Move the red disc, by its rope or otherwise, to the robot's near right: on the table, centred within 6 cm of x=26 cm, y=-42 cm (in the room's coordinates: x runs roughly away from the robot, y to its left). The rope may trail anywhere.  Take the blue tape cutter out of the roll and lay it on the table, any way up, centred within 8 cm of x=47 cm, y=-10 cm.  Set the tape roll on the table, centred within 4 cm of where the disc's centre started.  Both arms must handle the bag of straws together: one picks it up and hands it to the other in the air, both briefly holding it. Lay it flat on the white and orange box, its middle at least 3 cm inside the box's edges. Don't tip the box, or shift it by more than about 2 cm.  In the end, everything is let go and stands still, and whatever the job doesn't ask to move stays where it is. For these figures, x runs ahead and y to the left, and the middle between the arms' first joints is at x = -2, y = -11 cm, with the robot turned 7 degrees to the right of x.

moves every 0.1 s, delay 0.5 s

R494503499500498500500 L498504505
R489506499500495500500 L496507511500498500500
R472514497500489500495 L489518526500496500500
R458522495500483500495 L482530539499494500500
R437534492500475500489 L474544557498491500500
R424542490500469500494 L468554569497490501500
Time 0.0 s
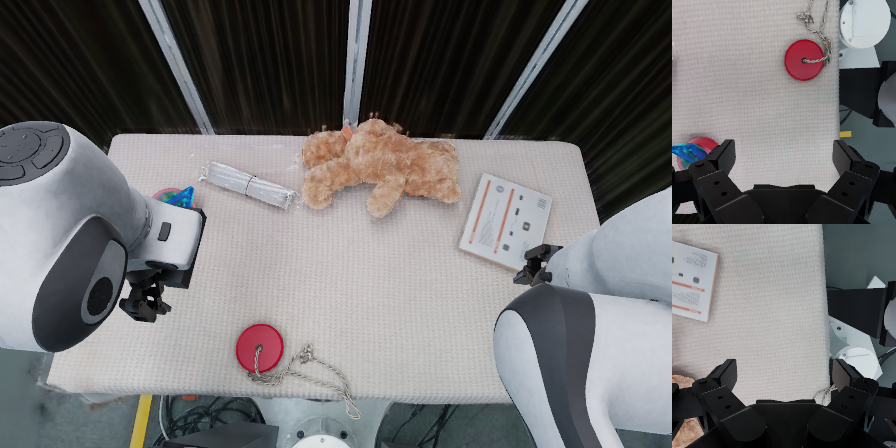C568 R567651278499600500488500401085e556566160 L442654290500600498489498401085e431566175

R416548489500465501488 L465559579496489501500
R413550488499464501494 L464562583496488502500
R413552489499463501488 L465562584496488502500
R413552490498463500494 L466562584496488502500
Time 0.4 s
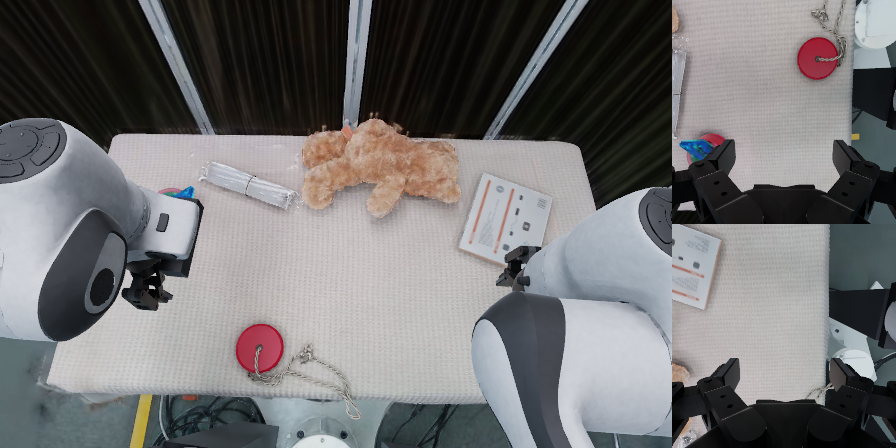C568 R558654278500600500502500400080e558566160 L439658298502600502493502400085e432564184

R413553491497463500488 L469556578497489501500
R412554491497463500493 L472551572497490500500
R411553492496463500488 L478542560498491499500
R409552494496463500493 L482535550499492499500
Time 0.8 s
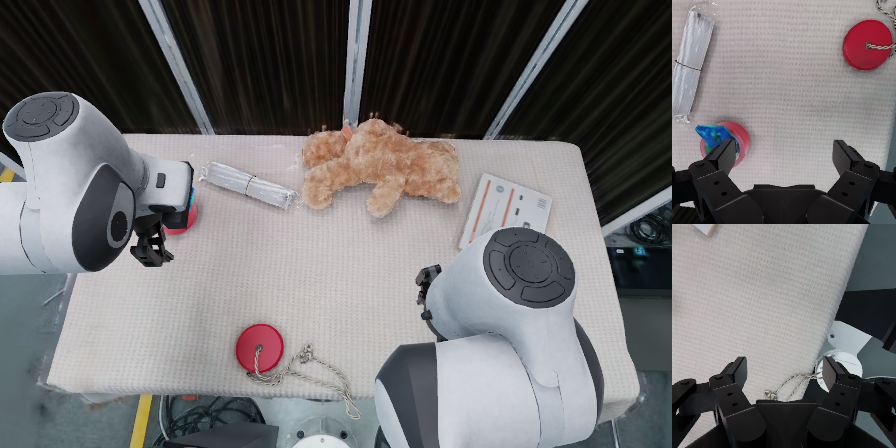C568 R532666275500600502537502407067e561564165 L430673320501600503504503400085e433560211

R410551495496464500488 L488525537499494499500
R412551496496465499494 L491518526499495499500
R421548497497468499490 L495511516499496499500
R428544498497471499500 L497507509499497499500
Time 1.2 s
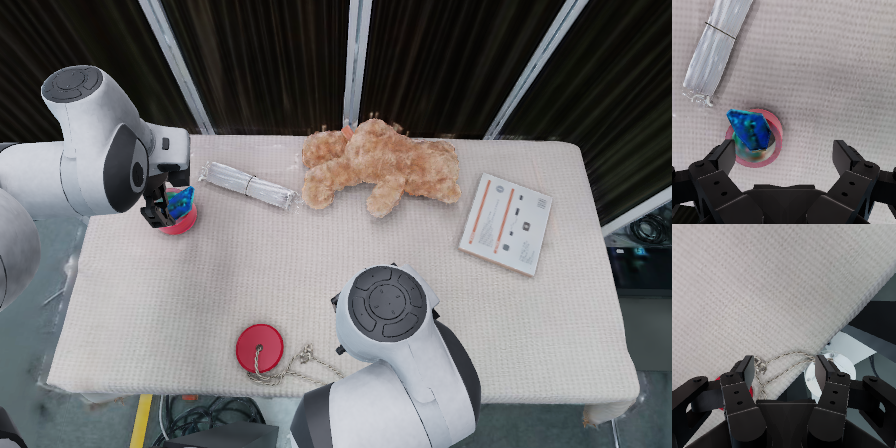C568 R506680272500600504570503428055e559560180 L421688340500600501513501401085e433564238

R441537499497476499494 L499505505499497499500
R452531500498480499500 L500505502
R465523502498485500500 L500505502
R474517502499488500500 L500505501
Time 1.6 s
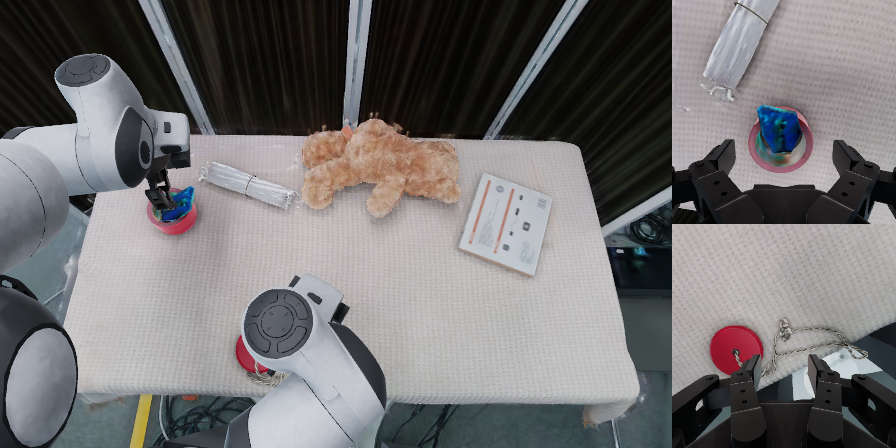C568 R481692269500600503590501457042e549560200 L418694349500600501517501401085e433568249

R484511502500492500500 L500505501
R491508501500495500500 L500505501
R495506500500496500500 L500505501
R496505500500497499500 L500505501
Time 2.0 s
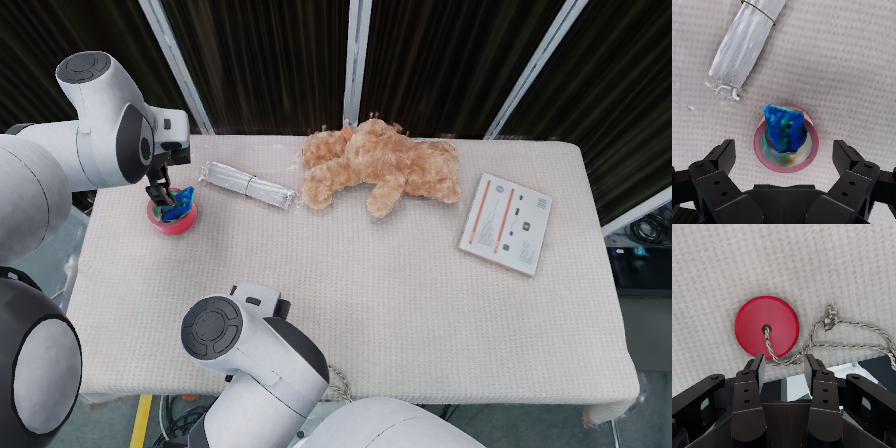C568 R466701268500600501597500477037e540563214 L418694350500600501517501402085e433569250

R496505500 L499505501
R496505500 L499504501
R497505500 L499503501
R497506500
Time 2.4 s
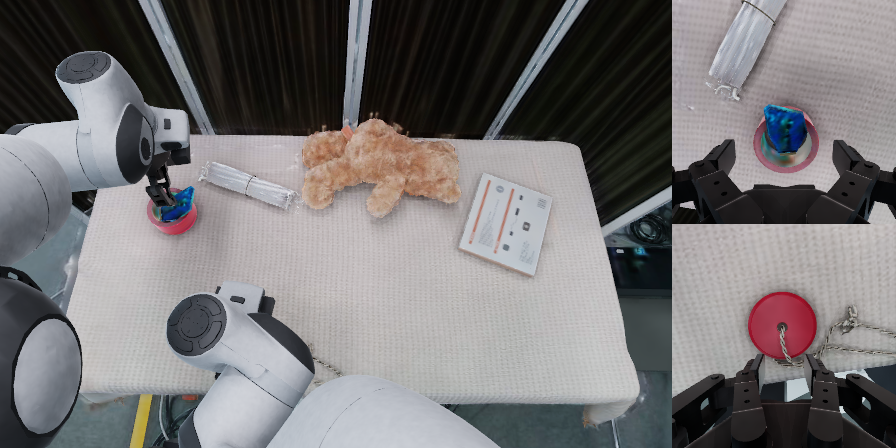C568 R463703268500600500598500481037e537565218 L418694350500600501518501402085e433569251

R498506499
R498505499
R498504500
R498504500
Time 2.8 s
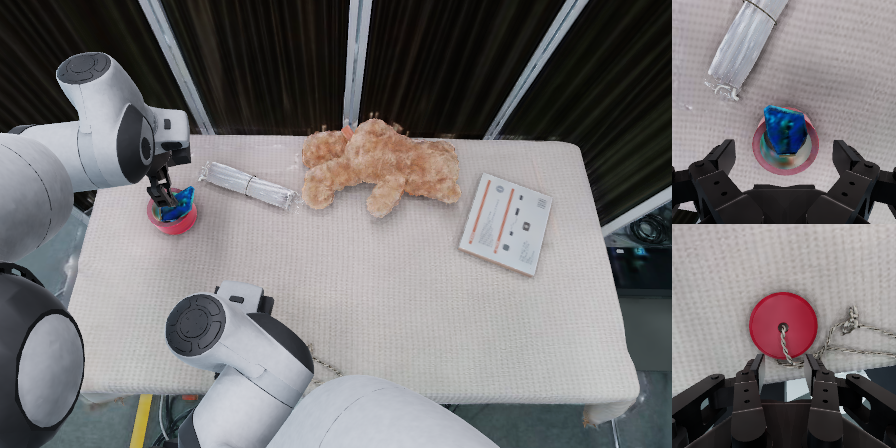C568 R462703268500600501598501482037e537565218 L418695350500600501519500402085e433570251

R498504500
R498504500
R498504500
R498504500
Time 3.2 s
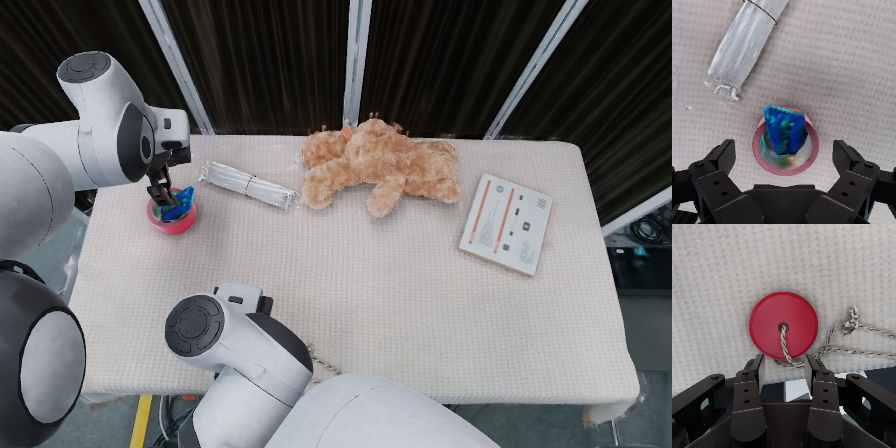C568 R462703268500600500598500483037e537565219 L418695350500600500519500402085e433570252

R498504499
R499503499
hold
hold
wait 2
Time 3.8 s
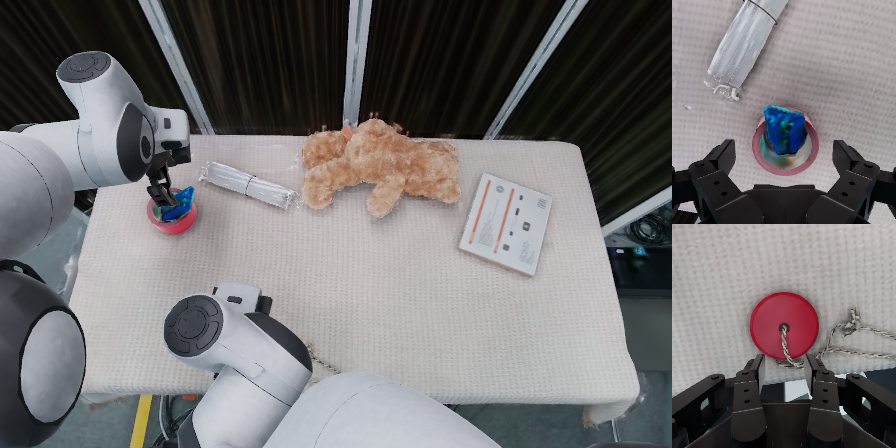C568 R462704268500600500599500484037e537565219 L418695350500600500519500402085e433570252

R500507500 L501504500500498500500
R500514500 L502509500500496500500
R500526500 L503519499500493500500
R499536500 L504528500501490500500
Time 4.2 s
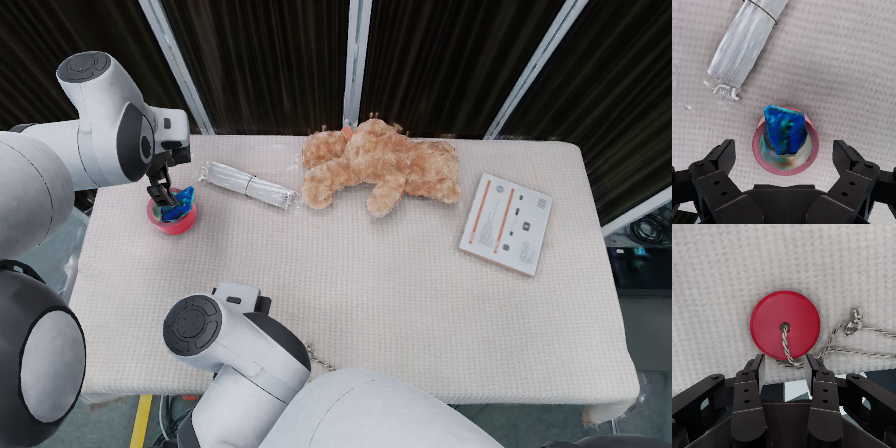C568 R462704268500600500599500484037e536566220 L418695350500600500519500402085e433570252

R499540500 L504533501501491501500
R499539500 L505535500502493501500
R498531501 L505531500502496501500
R497523502 L505527500
R497516503 L504521499
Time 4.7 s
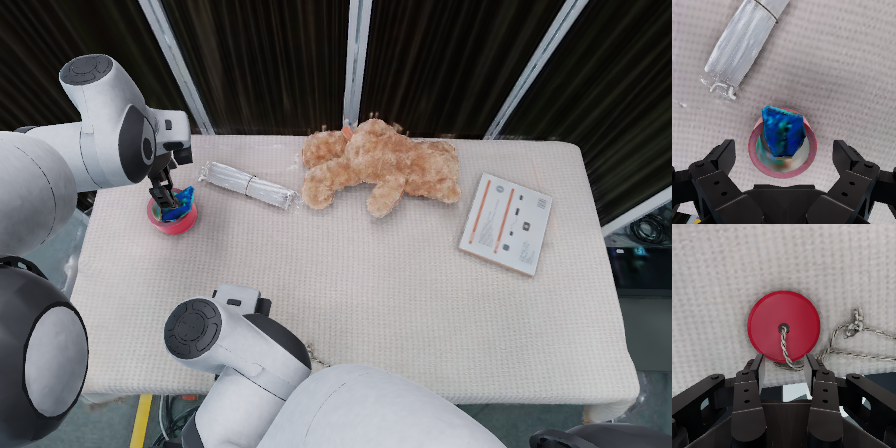C568 R462709268501600501599499485037e534568223 L418699350501600499526499403085e433571254

R497511504 L504516499
R498508503 L504510499
R498507503 L505507499
R498504503 L505503500
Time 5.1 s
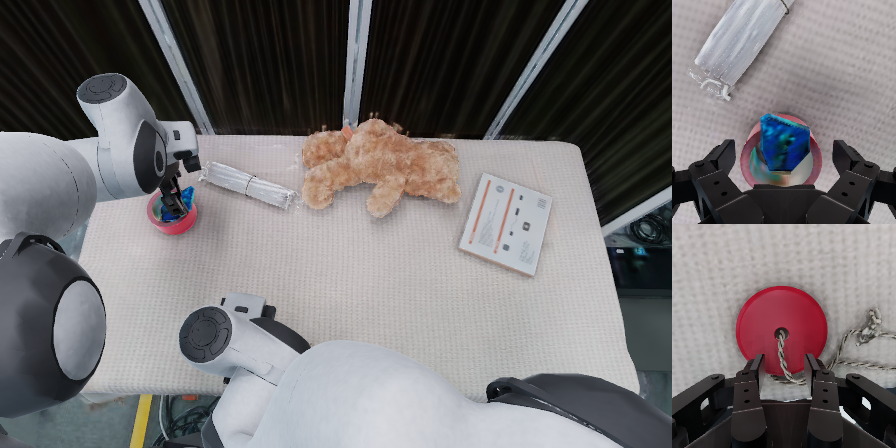C568 R462719267501600499599499485037e531572229 L418708350500600499531499405085e433574258

R498503503 L505501500
R498501503 L505500500
R499501502 L505500500
R499501502 L505500500
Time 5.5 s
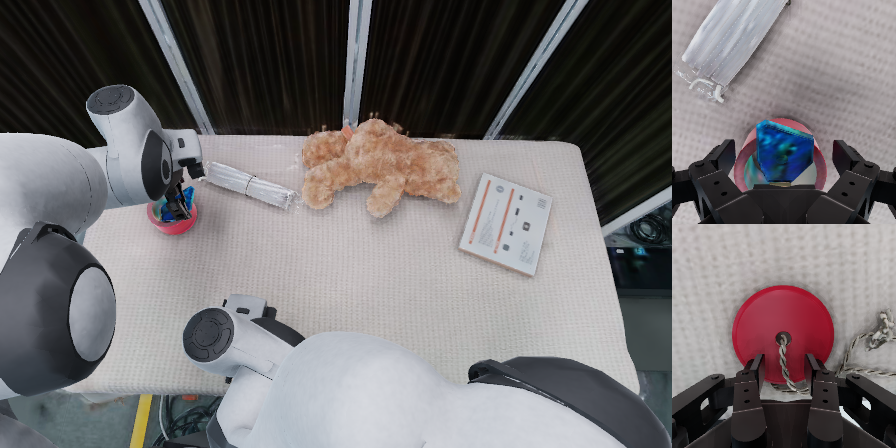C568 R462723267501600499599499485037e529574232 L418713350500600499532499405085e433576261

R499501502 L505501499
R499501502 L504501497
R499501502 L502500497
R499501502 L501499498
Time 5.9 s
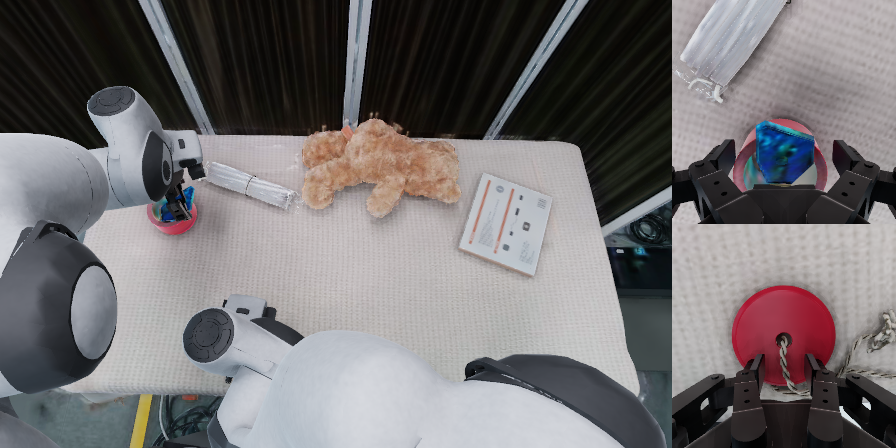C568 R462723267501600499599499485037e528574232 L418713350500600499532499405085e433577262

L500498498
L500498498
L500498498
L500498498
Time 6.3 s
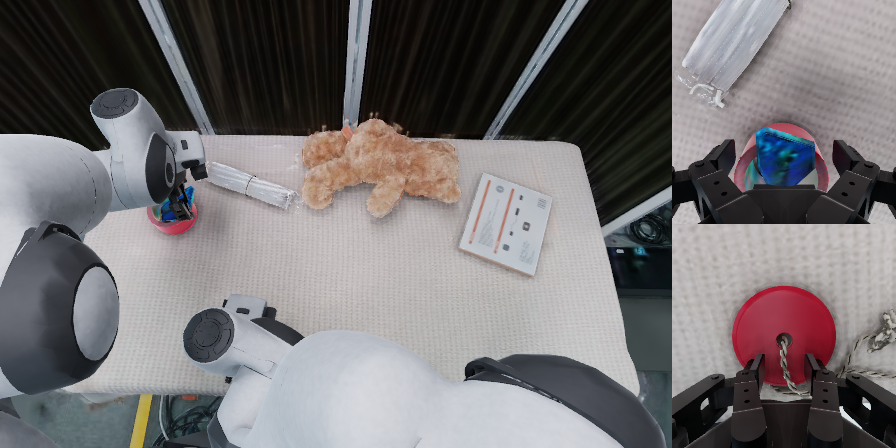C568 R462723268501600500599499484037e528574232 L419714351500600500531500405085e433577262

L500498498
L500498498
L500498498
L500498498
L500498499
R501501500500500500464 L500497499500500500460
R501500500500500500464 L500496499500500500460
R501500499500500500466 L500497499500500500460
R503501498499500499481 L500497499500500500460
R503501498499500499495 L500497499499500500460
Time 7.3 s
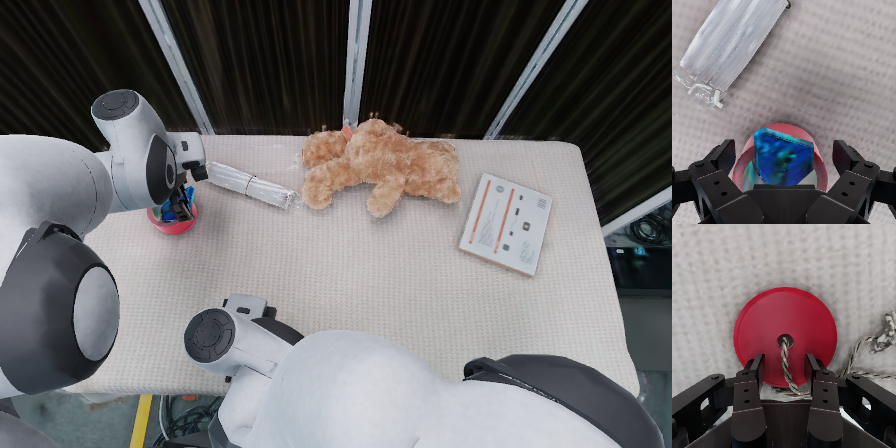C568 R461723268500600500599500483037e528574232 L419714350500600501532501405085e433577262

R503501498499500499495 L500497499499500500460
R503501498499500499495 L500498498499500500461
R503501498 L500498498499500500461
R503501498 L500498498499500500461
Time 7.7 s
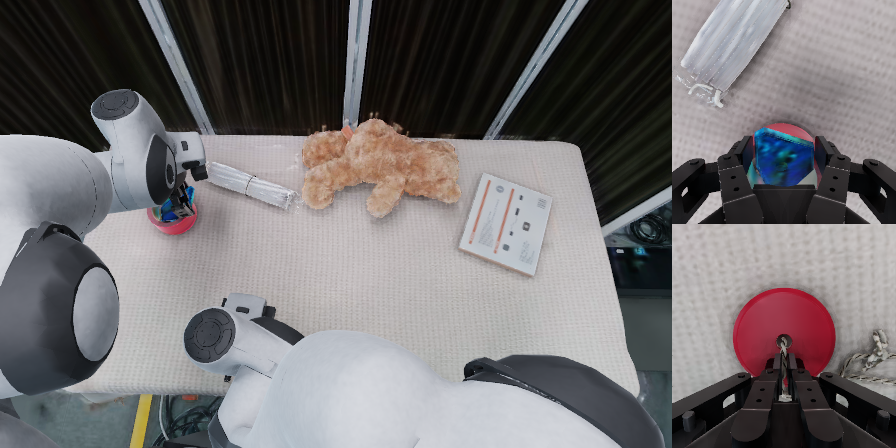C568 R461723269500600501599501483005e528574232 L419714350500600501532501405042e433577262

R503501498 L500498498
R503501498 L500498498
R503501498 L500498498
R503501498 L500498498
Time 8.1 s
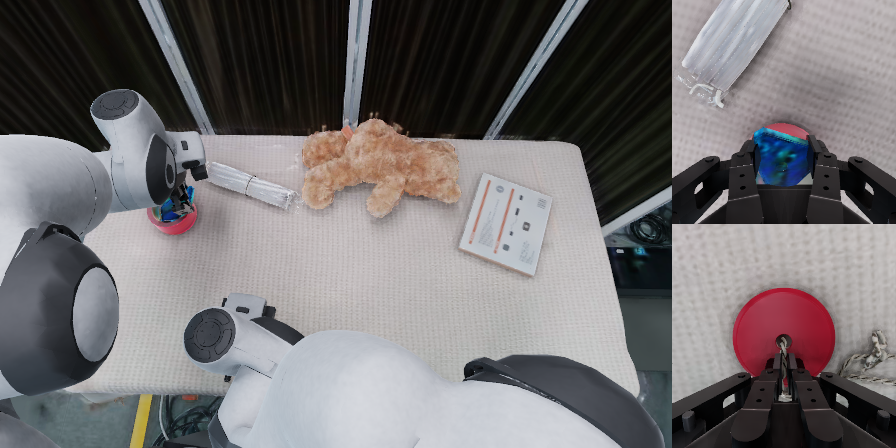C568 R461723269500600501599501483005e528574232 L419714350500600501532501405039e433577261

R503501498 L500498499
R503501498
R503501498
R503501498
R503501498
R503501498
R503494498 L500494500
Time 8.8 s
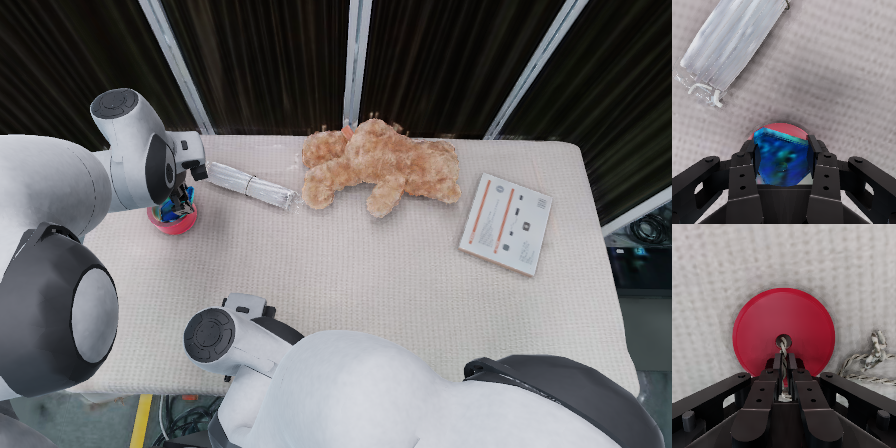C568 R461723268500600501599500483005e528574232 L419713350500600500532500405039e433576261

R503487498 L500487500
R507472498499502500495 L499468500
R510456499500504500495 L499452501
R525452502501512501495 L503442499
R540453504503519502495 L507439497
R563463505503530501495 L521454491
R580474504503539501495 L533471485
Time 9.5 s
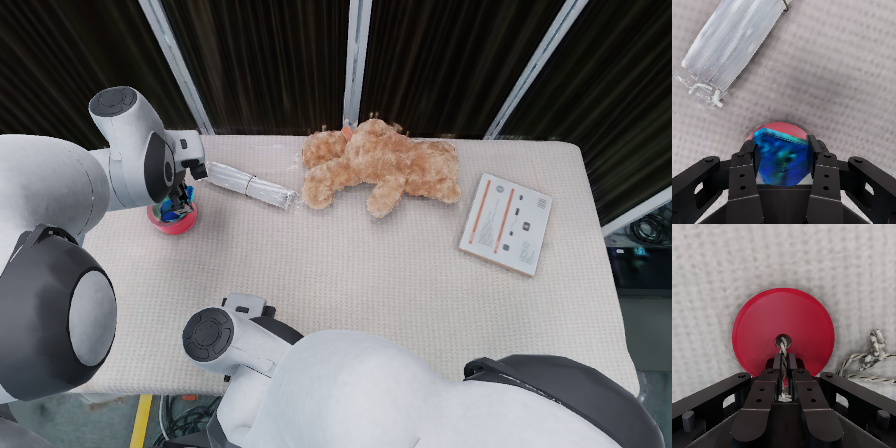C568 R462723268501600499598499482005e529573231 L420711350501600500532499405039e433575259

R591481504504545501495 L553494475
R594484505505548501495 L568509468
R594485506505550501495 L578516464
R592484506505550502495 L581517464
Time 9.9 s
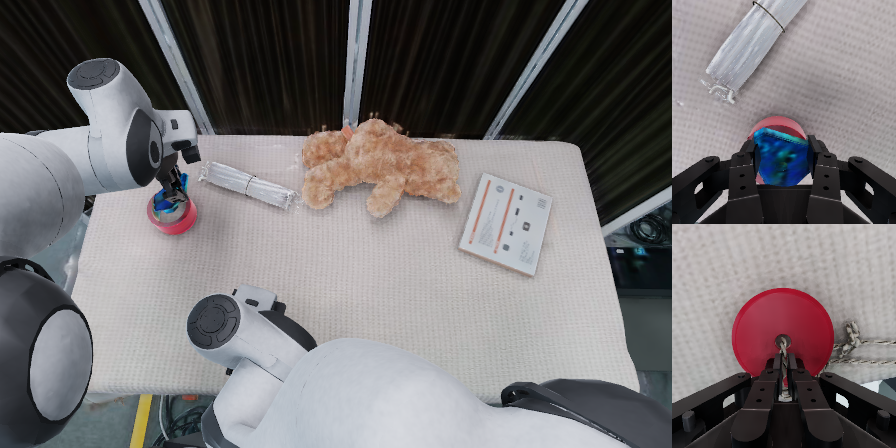C568 R469714269501600497594498466005e535569226 L423693350502600500533499405039e434569250

R591484507506550502495 L581516464502502502490
R590484507506550501495 L579514465503502501490
R590484507506551501495 L578513467503501501490
R589485508506551501495 L578512468503501501490
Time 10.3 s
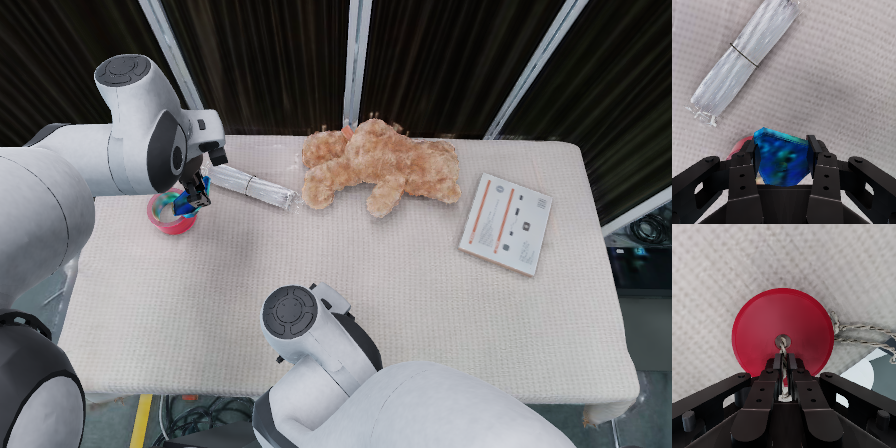C568 R497714271503600495568495426005e544563218 L442692341502600498533498406039e438566243

R587486508507550501495 L573512471503501501490
R585487508506549500495 L568511474503501501490
R577487508506545500495 L555515481
R570488508506541500495 L544520487
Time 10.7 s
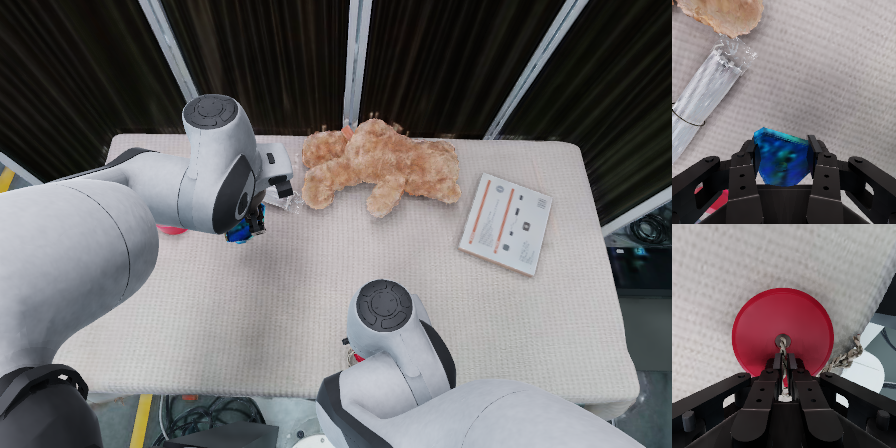C568 R525713273502600495522494403005e552561211 L469697329501600498532498405039e443564240

R558492508506533499495 L526529496
R548497507506527499495 L514537503
R530507506505518499495 L505537507
R517518505504511499495 L502534509
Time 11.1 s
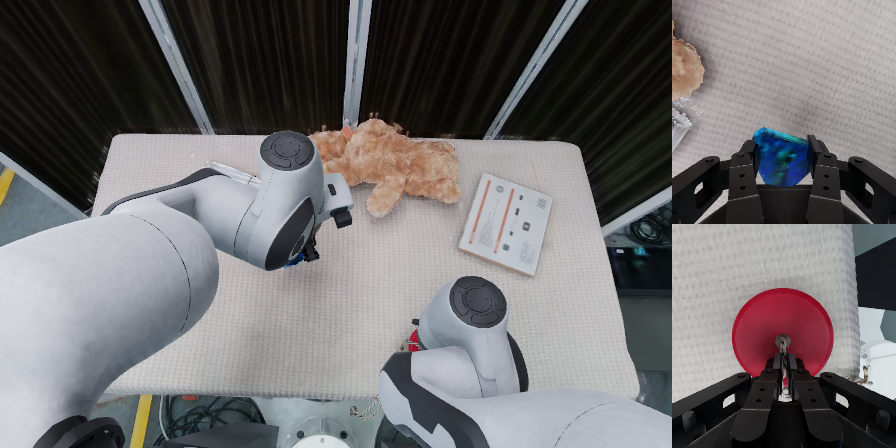C568 R549713274500600495477495403005e557560208 L489700319501600498532498405039e448564238

R506523504503505499495 L502527509
R502524504503502499495 L501522510
R501520505503501499495 L501515511
R501515507503501499495 L501510511
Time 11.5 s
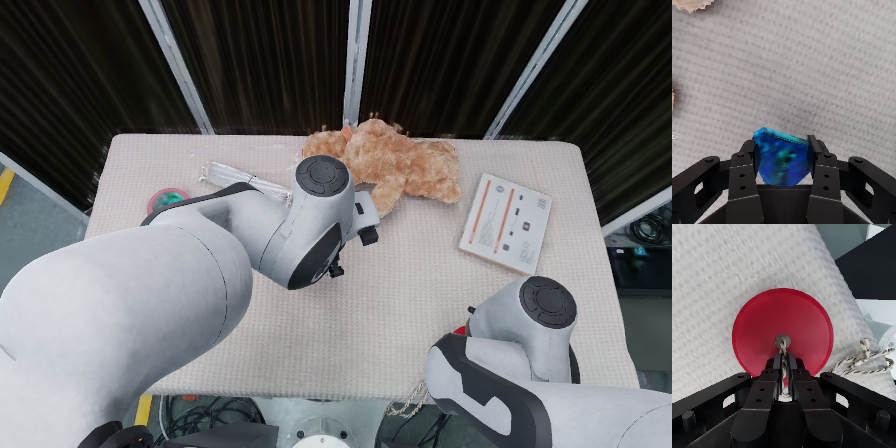C568 R569713275499600497443497418005e561560210 L498706314501600499532499405039e452566241

R501507509503501499495 L502508511
R501501510503500499495 L502507511
R501498511504500499495 L502507511
R502496511504500499495 L502507511
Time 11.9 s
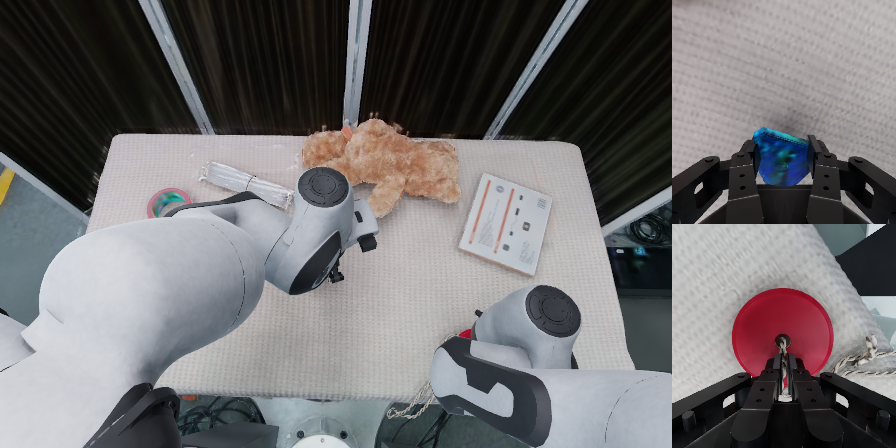C568 R570719274499600497440497420005e562561216 L498712314500600499532499405039e453568244

R502496511504500499495 L502507511
R502496510504500499495 L502507510
R502496510504500499495 L502506507
R501496510504501499495 L501504505
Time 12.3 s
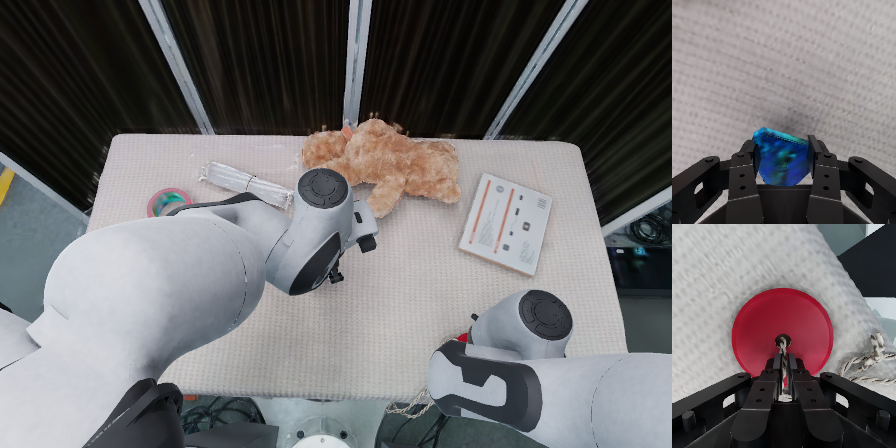C568 R570723273499600497439497421005e563563221 L498712314500600499532499405039e454569245

R501496510503501499495 L501501502
R501496510503500500495
R501496510503500500495
R501497509503500500495
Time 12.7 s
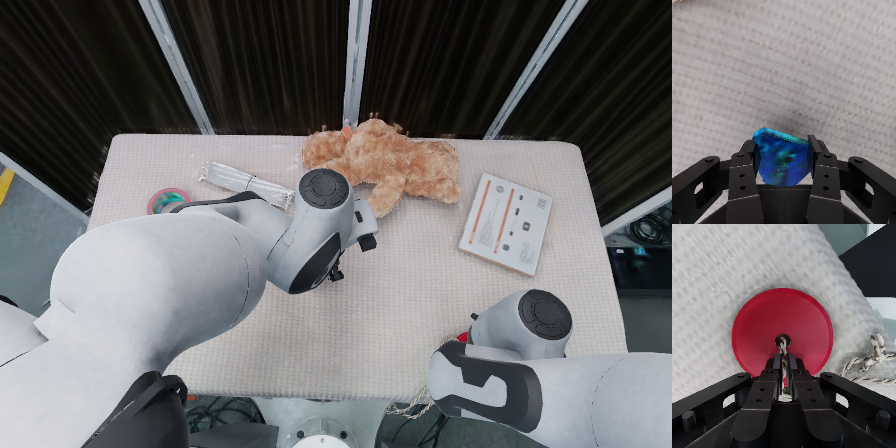C568 R570723273500600497439497420005e563563221 L498714316500600500532500405039e454569246

R501497509503500500495
R501497509503500500495
R501497509503500500495
R501497509503500500495
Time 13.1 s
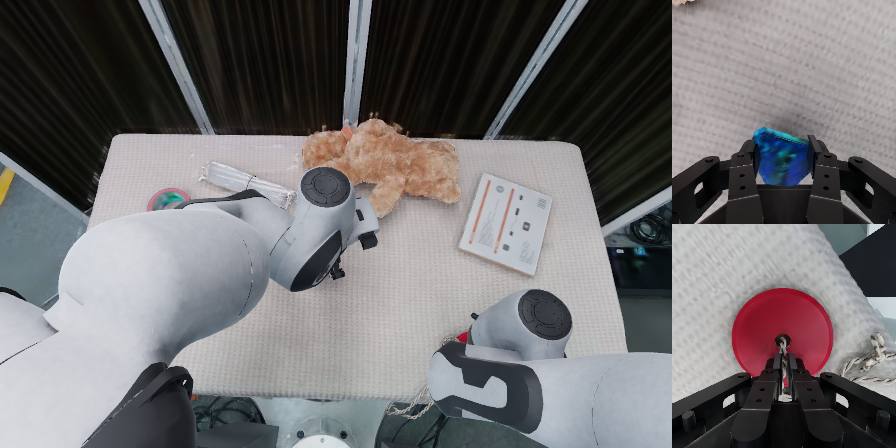C568 R570722274500600497439498421005e563563221 L499714317500600501532501405039e455570247

R501497508503500500495
R501498506
R500499503
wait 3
R500501501501499500525 L499500499500500500540
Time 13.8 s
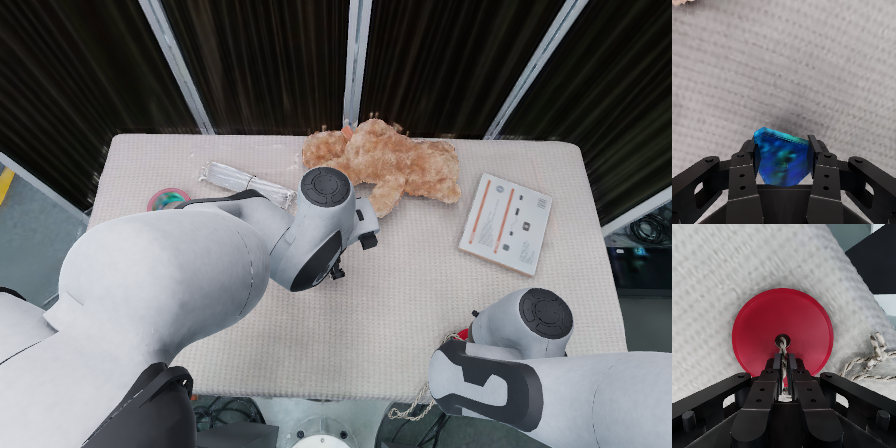C568 R571722275500600499439499421005e563563221 L499714317500600501532501405039e455570247

R500502501501499500525 L499499499500500500540
R499503500500500500525 L499499499500500500540
R499502499500500500513 L499499500500500500534
R499496499 L499492500500500500522
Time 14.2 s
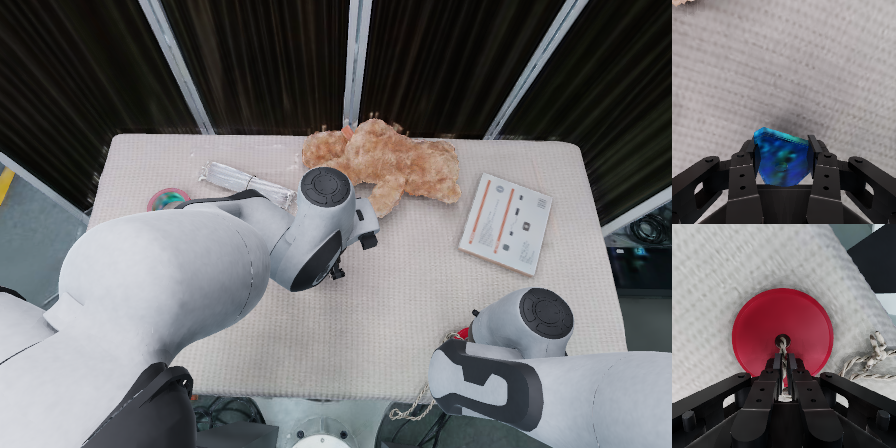C568 R571722276500600499439499421005e563563221 L499714317500600501532501405039e455570247

R499489500 L500485500500500500511
R499471501 L500466500
R499454501500499500500 L499448500
R499436505500495500505 L493436501
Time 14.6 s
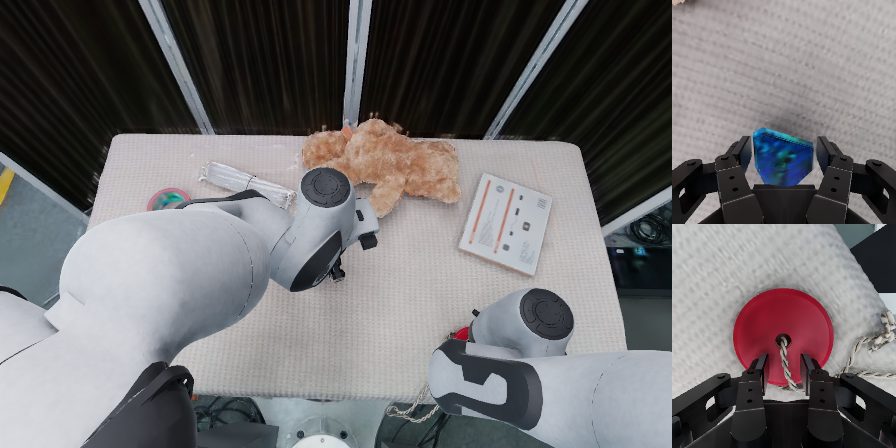C568 R571722276500600500439500421030e563563221 L499714317500600500532500405069e455570247

R499425509502491500505 L487432502500499500500
R498423514502486500515 L470447506499498501495
R497427517502482500511 L455464510498498501495
R496434521501479500521 L436483518497498503491
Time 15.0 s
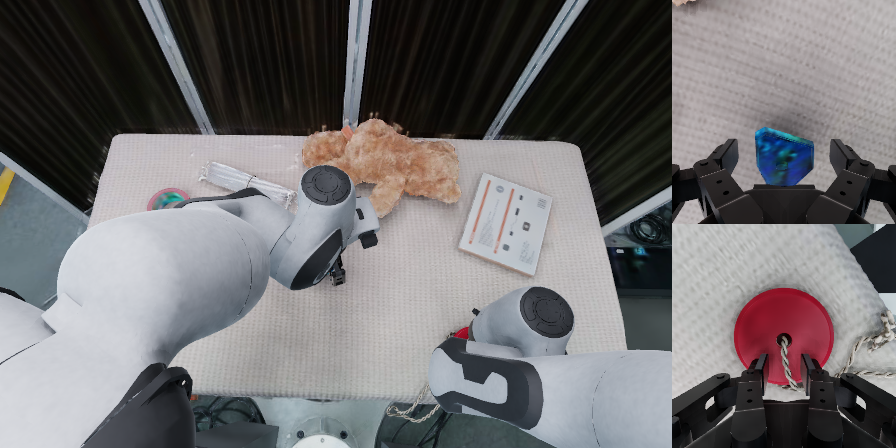C568 R571720277500600499439499421030e562562217 L499711317499600500532500405080e453569245

R496440525501477499512 L422495524496497504495
R497444527500476499522 L415500528496497505491
R499446527500476499511 L415501532496497505495
R500448526499476499520 L417502534496497505491
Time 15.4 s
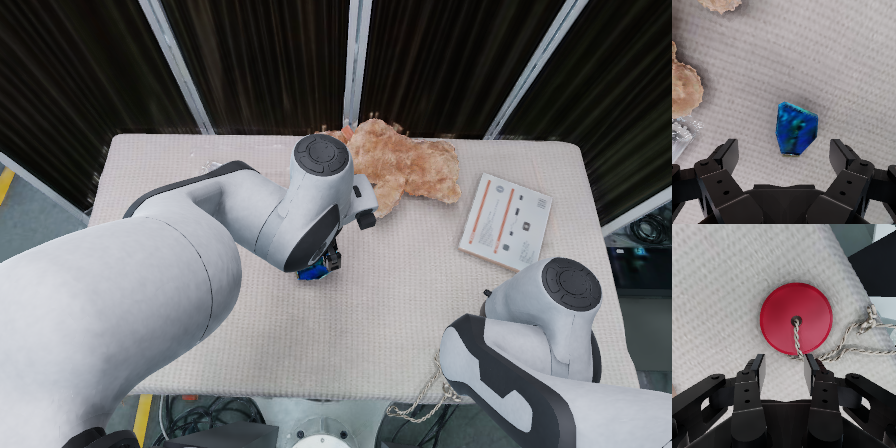C568 R571700283500600499449499414045e560559201 L492695321497600501535502406075e448564238

R501449525499477499510 L419504536495497505495
R502454520499480499515 L420505537495497505491
R502460516499483498506 L420506538495497505495
R503472509499488498507 L421506538495497505490
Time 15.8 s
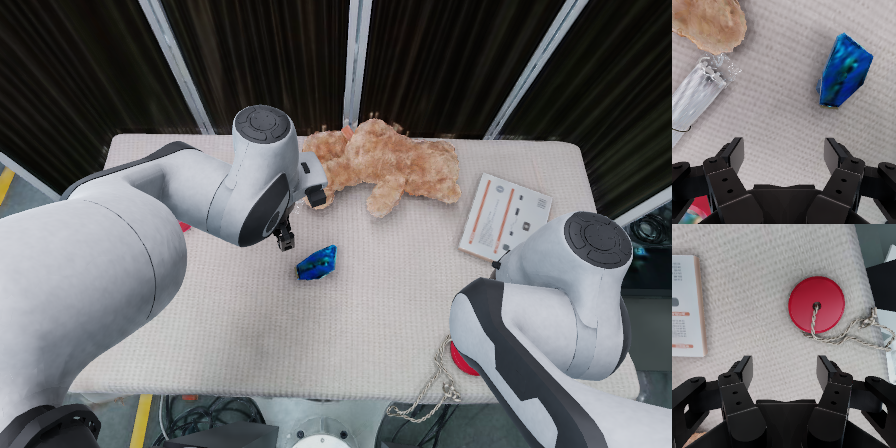C568 R569684293499600501471501404067e560558192 L466695329492600498541501409066e444564239

R503480504498491498500 L421505538495497505495
R504489499498495498500 L428504536496497504492
R505494496498497498500 L435503534496498504500
R505497495498498498500 L448502529496499503495
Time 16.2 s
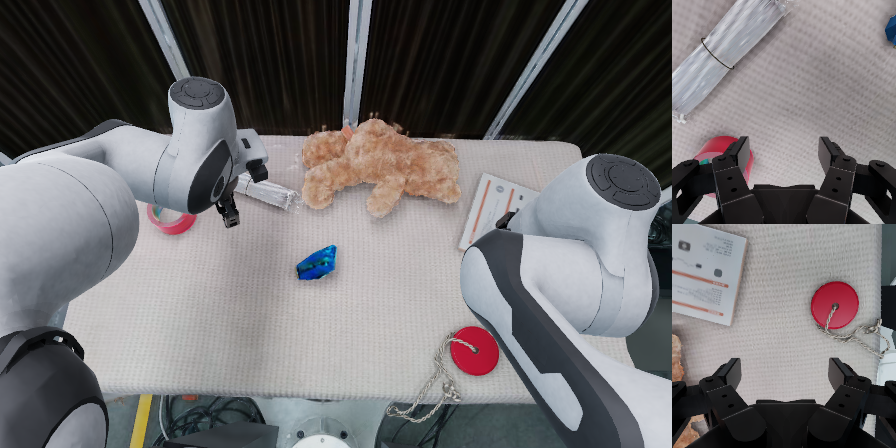C568 R569671302498600502492501400083e560558192 L439696340486599494547501412057e440567247

R505497494498499498500 L459501525497500502500
R505497495498499498500 L473499519497501501500
R505497495498499498500 L483497514
R504497495498499498500 L493495509
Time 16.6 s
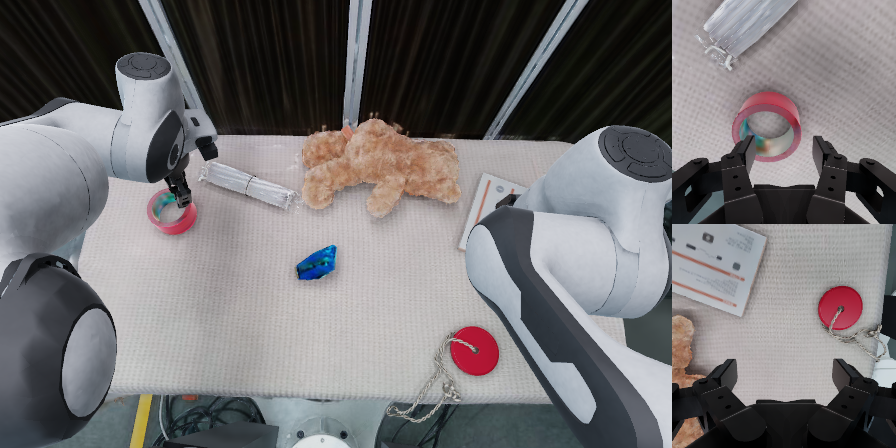C568 R568666304498600502498502400085e560558192 L414699349481598490552501415048e436573256

R504497495498499498500 L499494506
R504497495498499498500 L501493504499503499500
R505497495498499498500 L502493502499503499500
R505497495498499498500 L502494502
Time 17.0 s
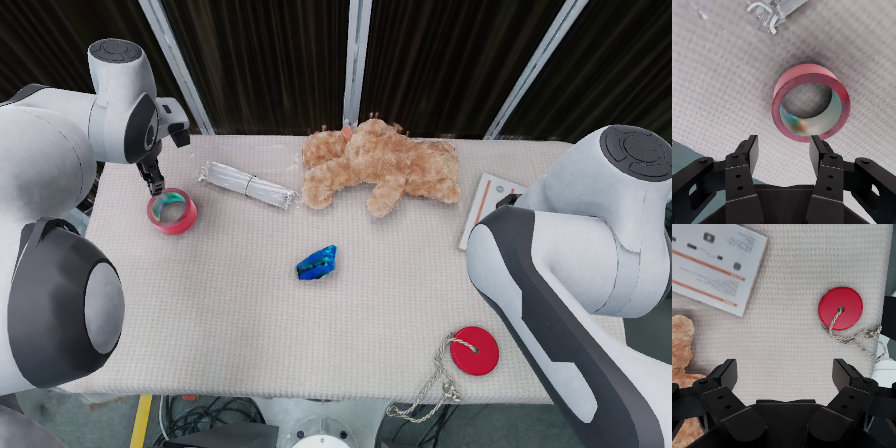C568 R568666304498600502499502400085e560558192 L402700355478597487555501416046e434577263

R505497496 L502496501
R504497496 L502496500
R504498496 L502496500
R503498497 L502496500
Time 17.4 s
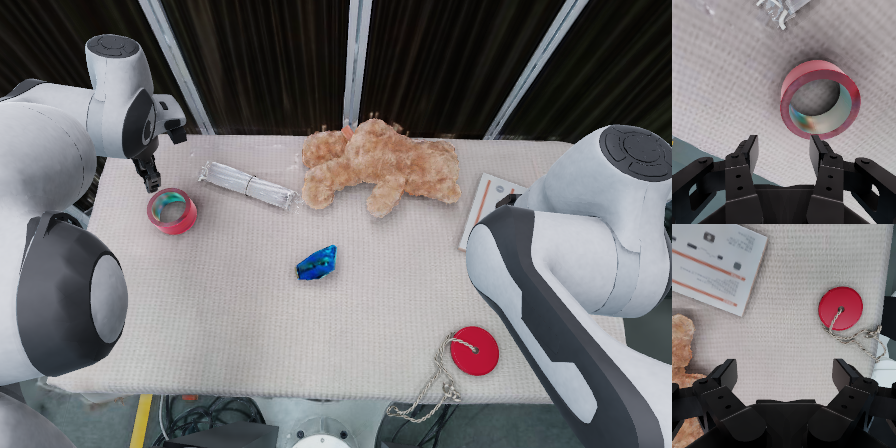C568 R568666304498600501499501400085e561558192 L401700356478597487554501416046e433579264

R502498497 L502496500
R502498497 L502496500
R502498497 L502496501
R502498497 L502497500
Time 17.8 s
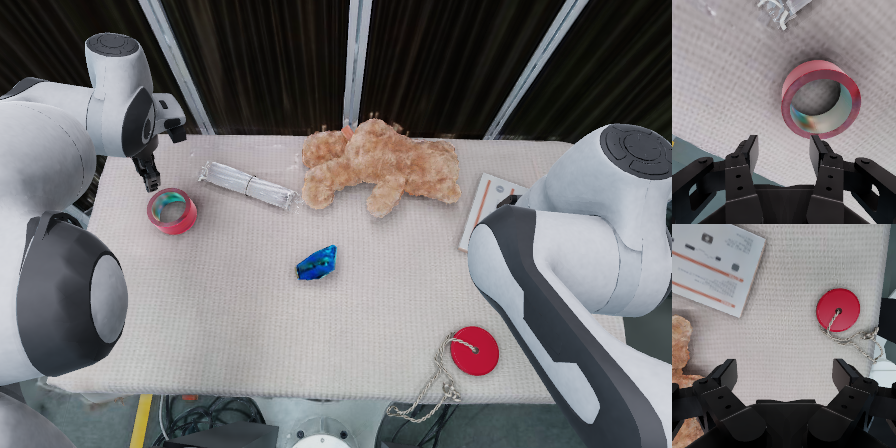C568 R569666304499600501499501400085e561558192 L401700357478597487554501416046e433579264

R502498497 L503498500
R502497498 L503499500
R501497498 L503499499
R500498499 L503499499
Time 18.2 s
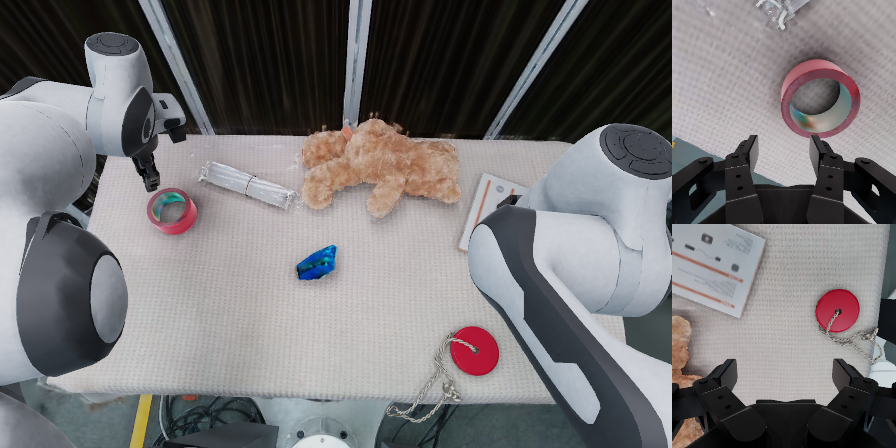C568 R569666303499600501500501400085e561558192 L401699357478597486553500415046e433579264

R500498499 L503499499
R500498499 L503499499
R500498499 L503499499
R500498499 L503499499
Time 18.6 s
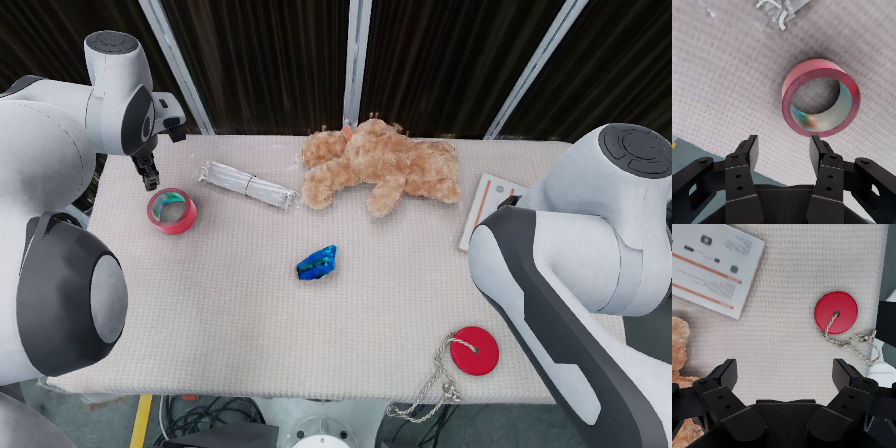C568 R569666303500600500500500400085e561558192 L401699357478597487552500415046e434579264

R500498498 L502499499
R500499498 L502499499
R500499498
R499499498
R499499499
R499499498
R500499498
R500499498
R500499498
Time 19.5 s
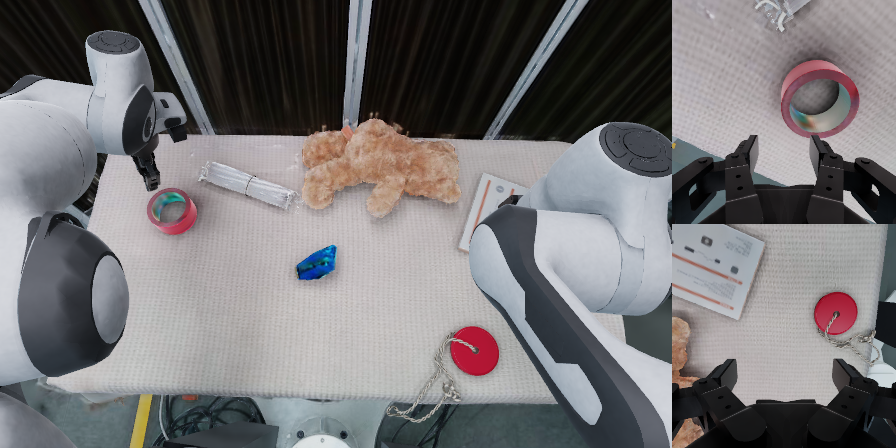C568 R570666303500600500500500400085e561558192 L402699357478597486552500415046e434579264

R500499499 L500504499
R499499498 L500510499
R499499499 L500523499
R499499498 L501536500
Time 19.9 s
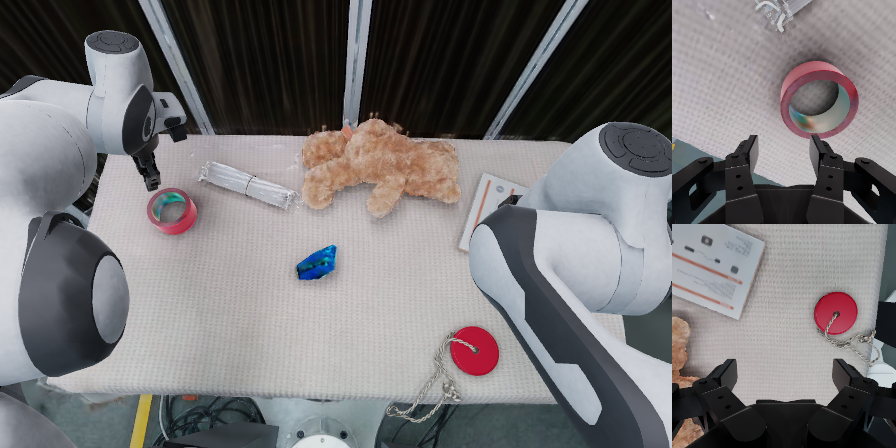C568 R569666303500600500501500400085e561558192 L402699357478597486553500415046e434579264

R500499498 L500544501
R500499498 L500548503
R500499499 L500544504
R500499499 L499539505
R500499498 L499531505
R500499499 L499526506
R499499499 L499519507
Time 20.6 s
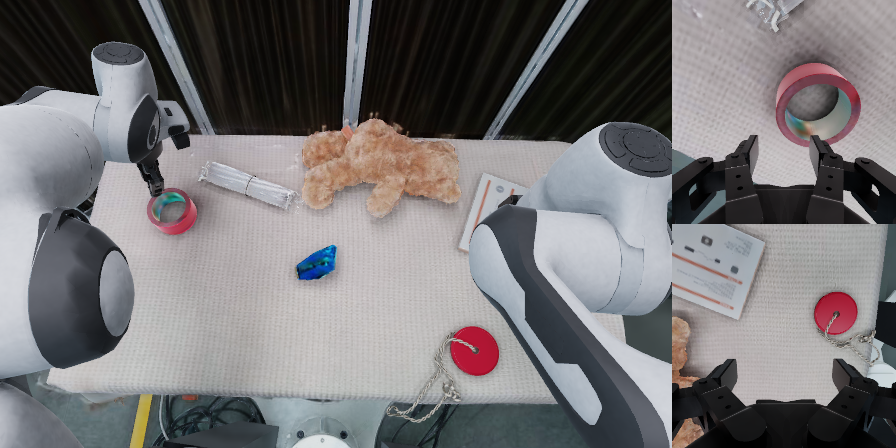C568 R569666303500600500501500400085e561558192 L402707355478597485552499415046e434581267

R499499499 L499516507
R499499499 L499512507
R500499499 L499510507
R500499499 L499510507
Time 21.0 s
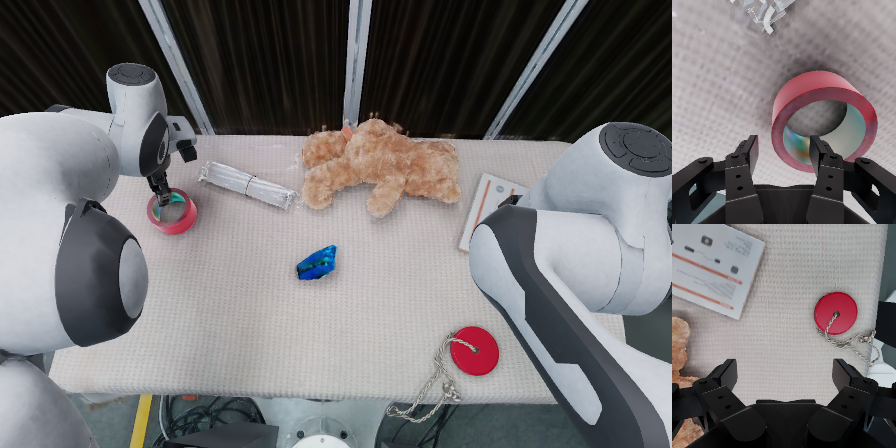C568 R569666303500600500501500400085e561558192 L402716355478596485551498414046e434585270

R500499499 L499510507
R500499498 L499510507
R500499498 L499510507
R499499498 L499510507
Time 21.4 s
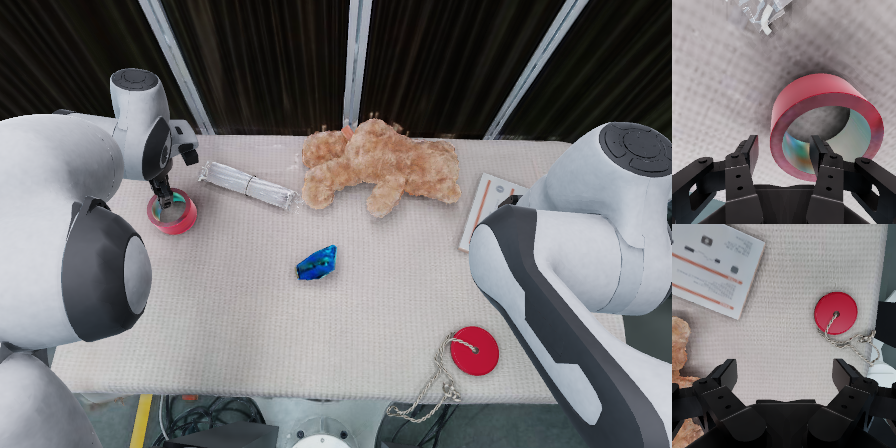C568 R569666303500600500500500400085e561558192 L402717355478596485551498414046e434586271

R499499499 L499509506
R499499498 L499506505
R500499499 L499503504
R500499498 L499500503
R500499498
R500499498
R500499498 L501499499
